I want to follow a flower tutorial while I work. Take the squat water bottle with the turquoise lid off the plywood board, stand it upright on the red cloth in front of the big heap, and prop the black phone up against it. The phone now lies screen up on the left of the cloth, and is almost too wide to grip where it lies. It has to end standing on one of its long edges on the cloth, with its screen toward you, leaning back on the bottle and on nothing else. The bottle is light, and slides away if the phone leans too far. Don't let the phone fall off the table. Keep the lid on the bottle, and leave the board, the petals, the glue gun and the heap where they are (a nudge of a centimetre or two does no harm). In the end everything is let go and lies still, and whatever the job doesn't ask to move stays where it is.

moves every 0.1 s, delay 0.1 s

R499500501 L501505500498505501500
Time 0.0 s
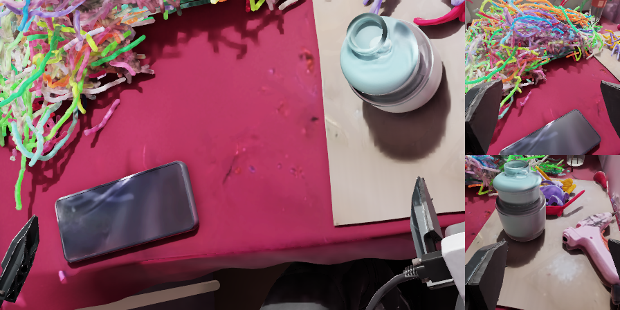C564 R481656259474532591596501527080e501621175 L377636250528528592596495472080e399642186

R498500502 L502511500496509503500
R496500504500499500500 L503518501493515505500
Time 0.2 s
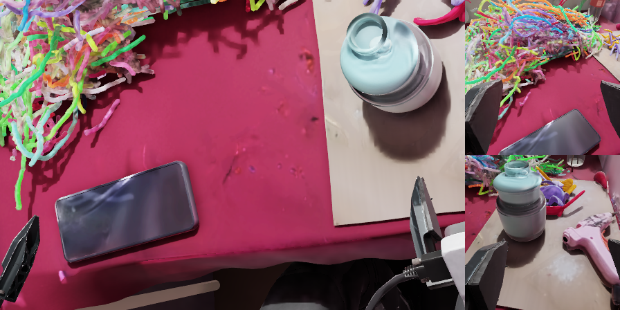C564 R480656259474532591596501527080e501621175 L377636250530528591595495470080e399642186

R494500505500498500500 L504523501492519506500e481484493
R492501508499497499500 L505525501491521506500e477481494
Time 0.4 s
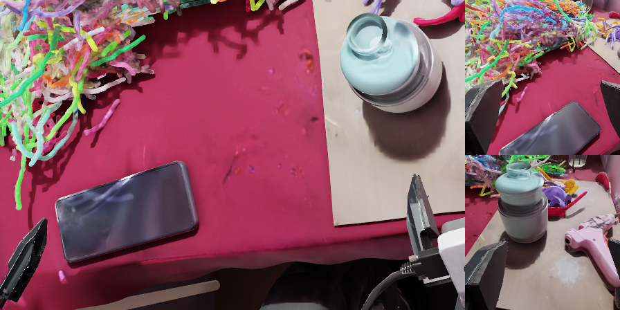C564 R479656260473532591596501528080e502622176 L378640250537534586592497462080e396640185

R490501509499496499500 L507524500492522505500
R489502510499496499500 L506522502493521505500
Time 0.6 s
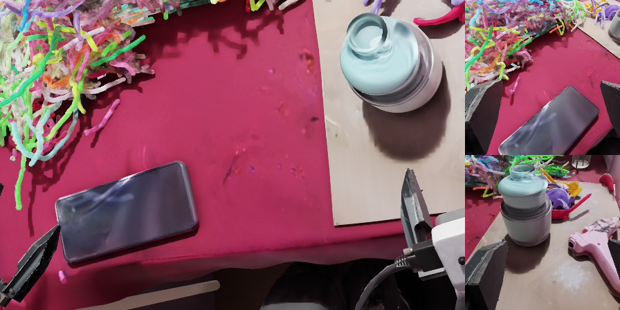C564 R478656261471532590595502530080e502624177 L379644250547541578587497450080e392637184

R488502511499496499500 L504524500492521506500
R488502511499495498500 L504524500492521507500e478485510
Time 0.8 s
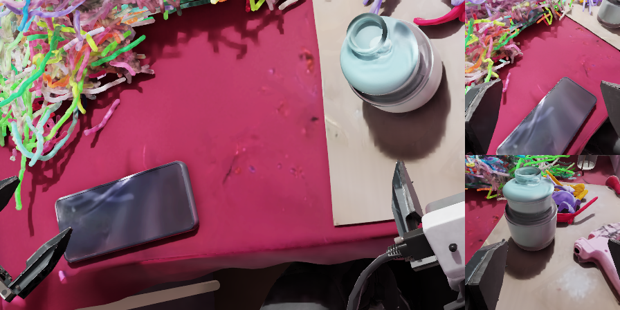C564 R476656263469532589595502532080e502626179 L380648250555546570580496440080e388635186

R488501511499495498500 L504525500492521507500e478483511
R489502511499496498500 L505523500493521506500
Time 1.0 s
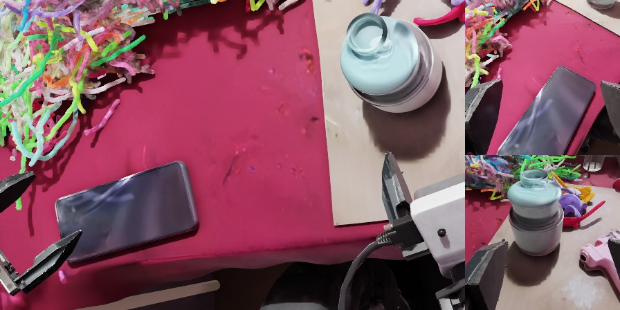C564 R473656266466532589594502535080e503629181 L380653250562552559571496430080e385633188

R488502511499496498500 L504523501493520504500
R489502510499496498500 L503524500492520506500
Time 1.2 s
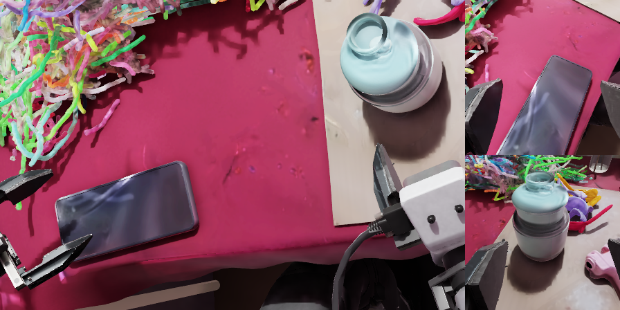C564 R471656268464532587593501538080e503631184 L382657250567556549562494422080e381631191

R490501510499496499500 L502523499492520506500e484488523
R494501506 L501516498494514505500e487487514
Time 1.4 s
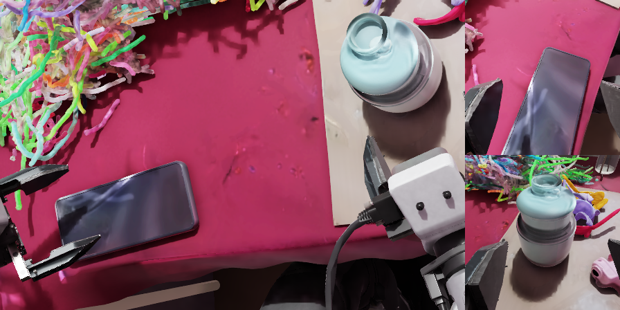C564 R469656270462533586592501540080e503634186 L382661250570561537552492415080e379630195

R495501504 L501512500496511503500
R496500504500499499500 L502509502497510502500
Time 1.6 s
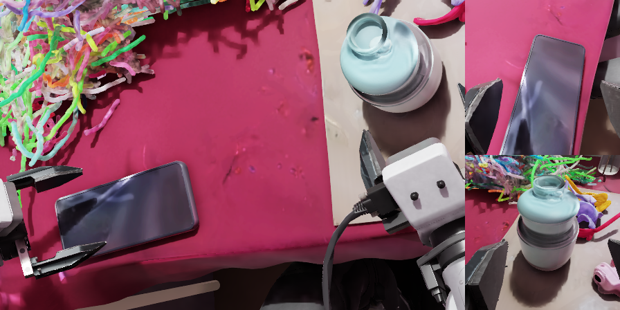C564 R468657271461534586591501541080e503635188 L383665249572564527544489411080e376628198

R496500504e504504508 L501509503497510503500
R497500504 L499508501497509503500
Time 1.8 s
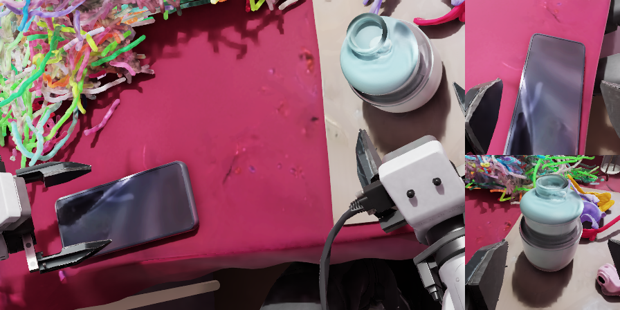C564 R467656271460534585591501542080e503635189 L383667250572565522539488409080e376628200

R498500502 L499505501499505502500
L498503502499504502500
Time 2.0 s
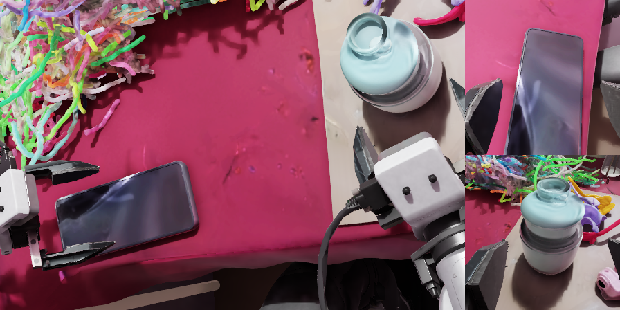C564 R467656272460534585591500542080e504636190 L384669249572567516534486407080e375627202

R499501501499499500500 L499501504500504502500e494490508
L499501504500505502500e493489511
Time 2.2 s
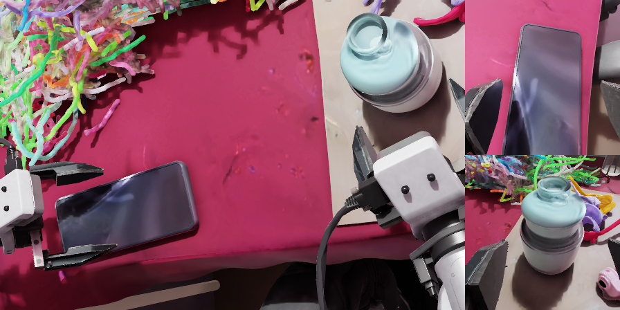C564 R467657272460534585591500542080e504636190 L384670249572568513532485406080e374626203

R499500502 L499502503500505501500
L501503504500504500500
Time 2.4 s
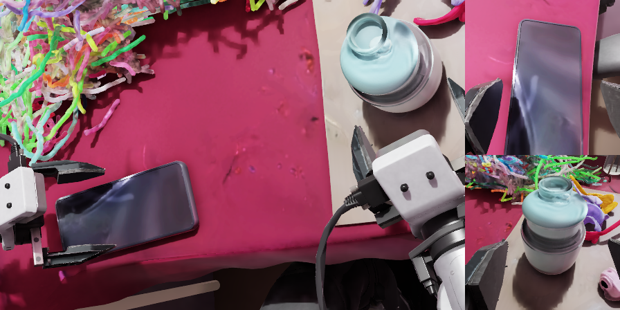C564 R466657272460534585590500543080e504636190 L384671249572569510529484406080e373625205

R499499501 L499501505
L498500503e497493506
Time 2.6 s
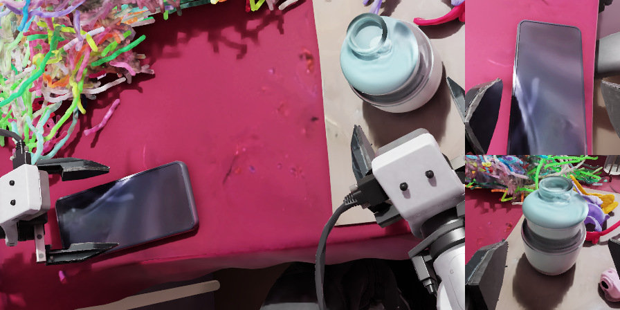C564 R466657272460535585590500543080e504636190 L384671249572569508526484405080e373625206

L498498503e497493504
L498496505
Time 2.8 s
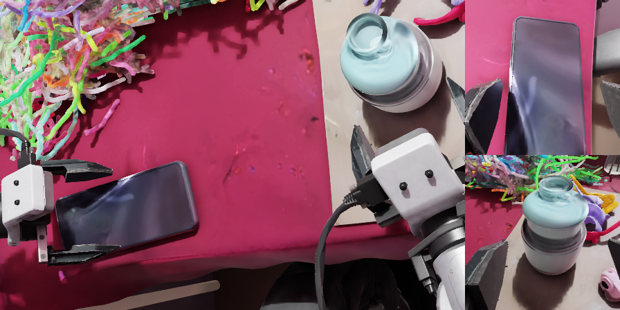C564 R466657272460535585590500543080e504636191 L384672248571570506525482405080e373624207

L499495506
L498495506
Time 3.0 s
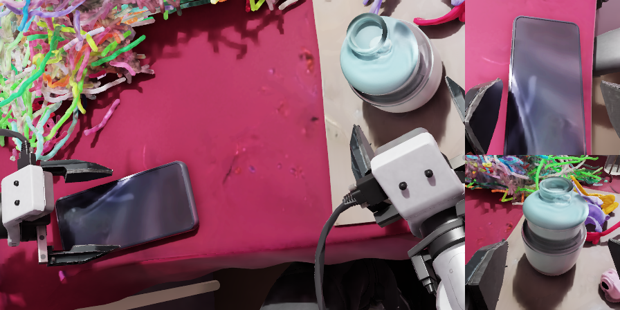C564 R466657272459535585590500543080e504636191 L384672249572570506525482405080e373624207

L498496505
L499497504
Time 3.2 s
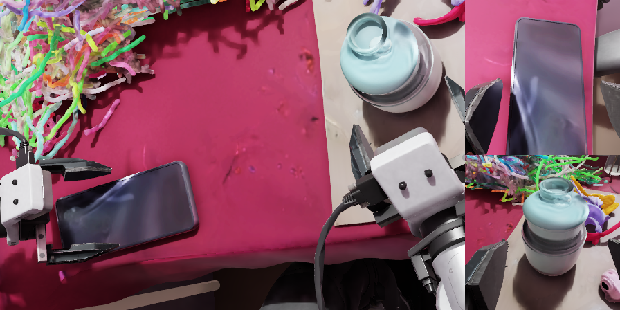C564 R466657272459534585590500543080e504636191 L384672249572569507525483405080e373624207

L499498502
L499499502
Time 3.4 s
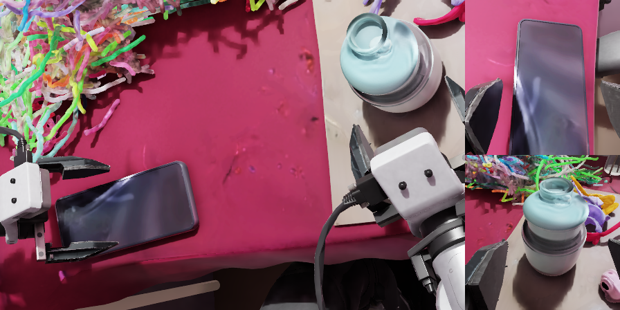C564 R466657272459534585590500543080e504636191 L384671250572569508526484405080e373623207

hold
hold
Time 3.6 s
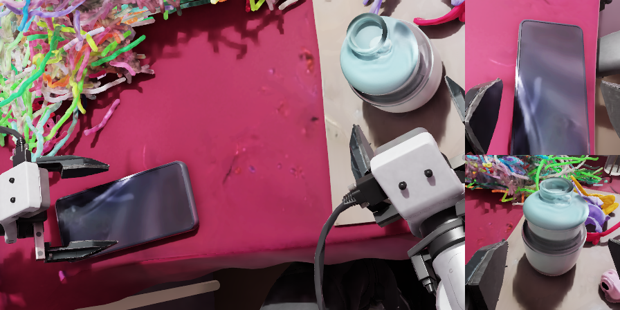C564 R466657272459534585590500543080e504636191 L384671250572569508526484405080e372623207

hold
hold
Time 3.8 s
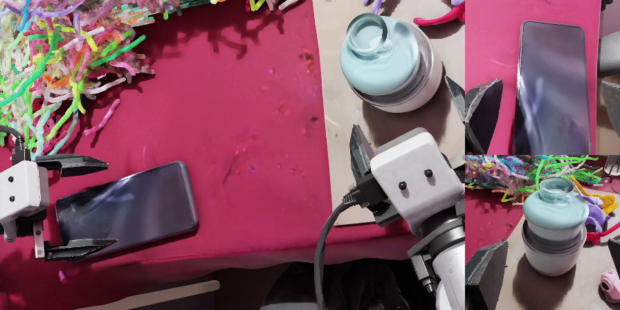C564 R466657272459534585590500543080e504636191 L384671250572569508526485405080e372623208

R499501502501499500500 L499509499496502505500
R499501504 L498517498493503509500
R498503509502498501500 L498520497492503508500
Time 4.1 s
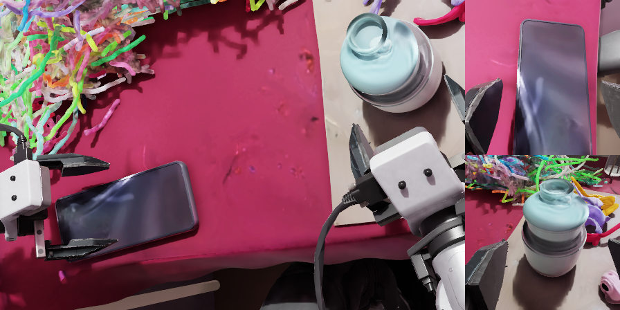C564 R466656273459534585590500543080e504637191 L384672250570571506525484405080e372624208

R497505512503497502500 L500518496494501504500
R496506514504497503500 L501513495496500501500e499498506
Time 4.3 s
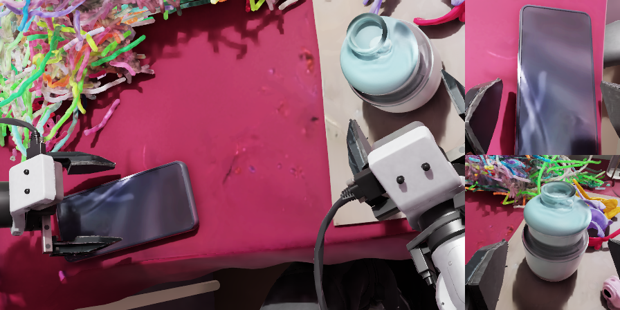C564 R465657274457532584589500545080e504638193 L383675250567575503525481405080e373624210

R495505515505497503500 L502510494e498495503
R494504515505497503500 L502505493
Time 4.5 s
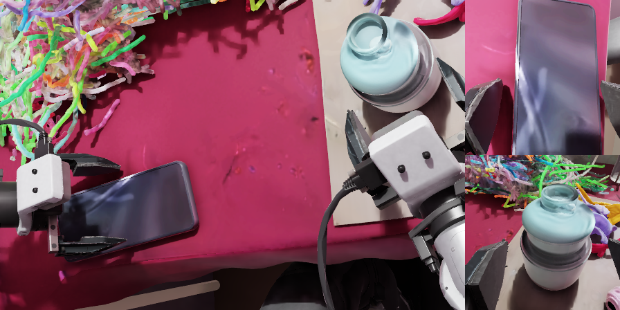C564 R464658277455530584588500548080e504639195 L383677250566575501525480405080e373624211

R494504516505497503500 L504503493
R494504515504497503500 L502502493504500500500
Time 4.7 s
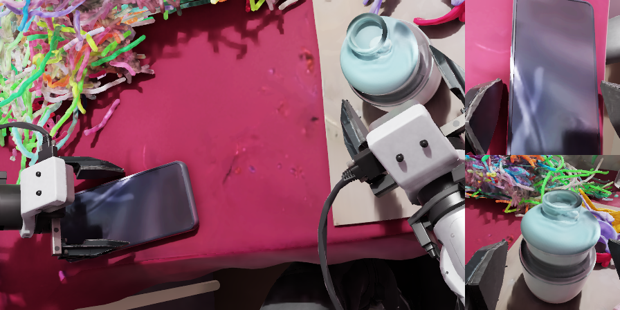C564 R462658280451525584586500550080e503641199 L383678248566575501525479406080e372623210

R494504515504497503500 L503503494508501501500
R496503511503497503500 L502503497511501502500
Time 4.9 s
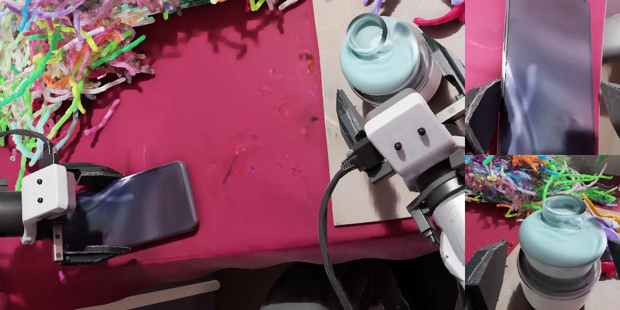C564 R461659282450523583586500552080e503642200 L384679247566576503525481405080e372622209

R498502508503498502500 L502503498511501502500e498492490
R500501505 L502503499511501503500e498493492
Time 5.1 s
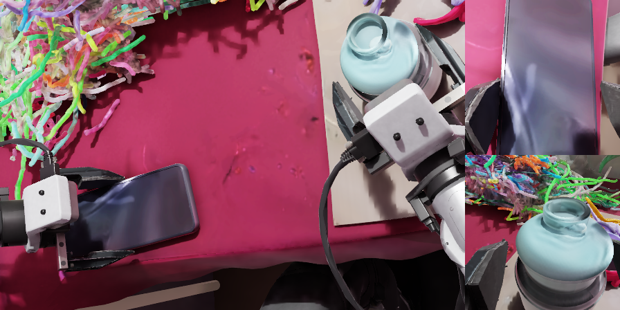C564 R460659283447521583584501554080e503643202 L384679247564576507526488404080e372622206

R501500503 L502503498510501502500
R502500502500501500468 L504502498506501500500
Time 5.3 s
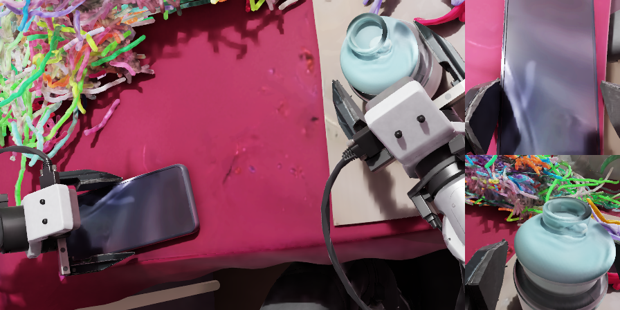C564 R460660284447520582584500554080e503643203 L383680246563577512526494404080e371620205

R501499502500501500468
R501499502500501501481 L501501498
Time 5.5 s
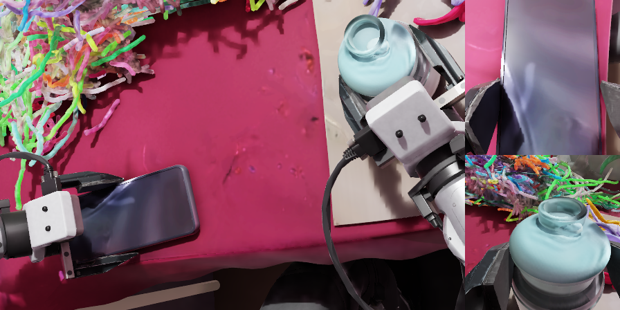C564 R460660284447520582584500554067e503643203 L384680246563577515525498403080e371620204

R501499502500501501482 L501501498
R501499501501501500482 L501501498
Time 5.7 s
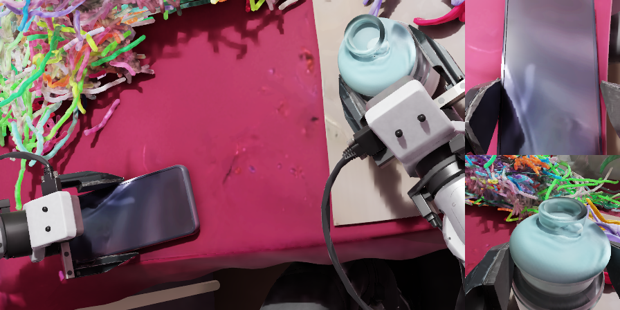C564 R460660284447520582584501554067e503643203 L384680246563576515525498403080e371620204

R501499501501500500482 L501502498
L501501498499500500480
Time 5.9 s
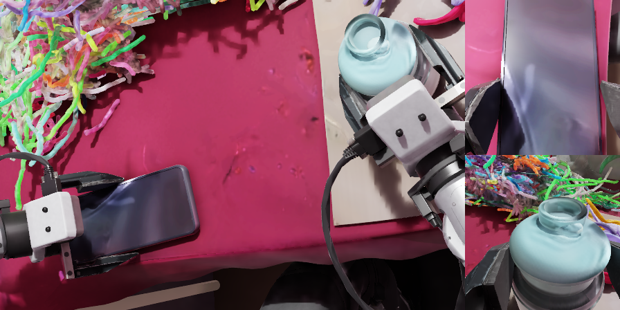C564 R460660284447520583584501554067e502643203 L384680246563576515525499403080e372620204

L500501499499500500480
L500501499499500500484
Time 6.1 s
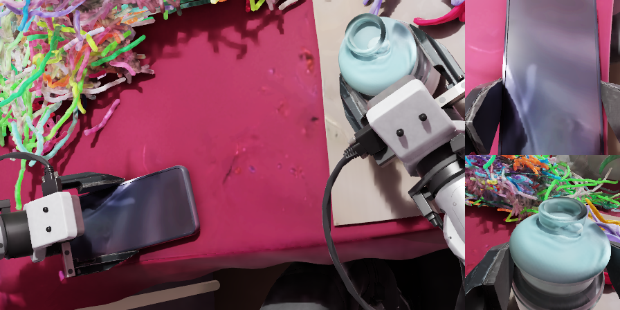C564 R460660284447520583584501554067e502643203 L384680246563576515525499403077e372620204

L500501499499500500484
L500501499500500500484
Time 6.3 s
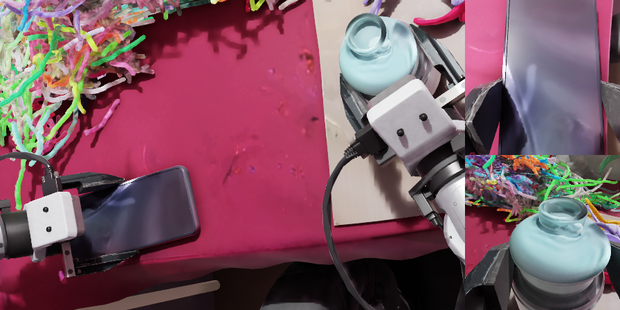C564 R460660284447520583584501554067e502643203 L384680246563577515525499403077e371620204

R500497500 L500497499
R500494500 L500493499
R499489500 L500486500
R499485500 L500480503
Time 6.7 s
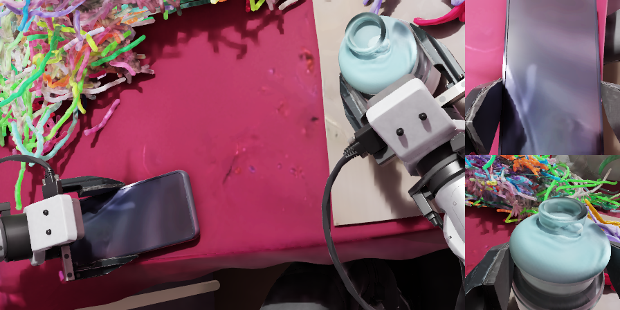C564 R460659284447520583584501554067e502643203 L384679245562577513525497403077e371619203

R500489499 L501482507
R500494500 L501488509503499499490
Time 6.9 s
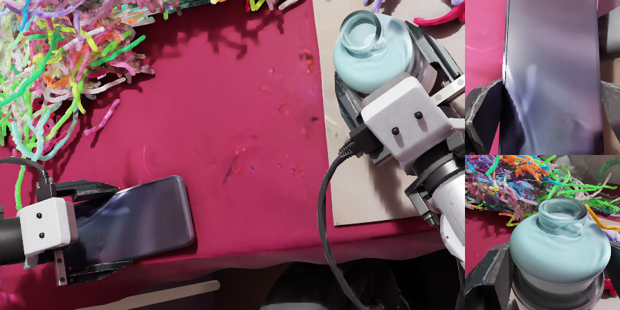C564 R460656284447519582584500554067e503643203 L384677244562577512524495403077e371616203

L501494509503499499490
L500495507
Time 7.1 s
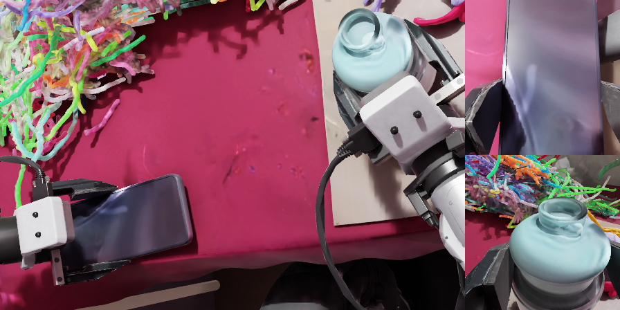C564 R460656284447519582584500554067e503643203 L384676244563577512525496403077e370615203

L500495506503500500490
L500495506
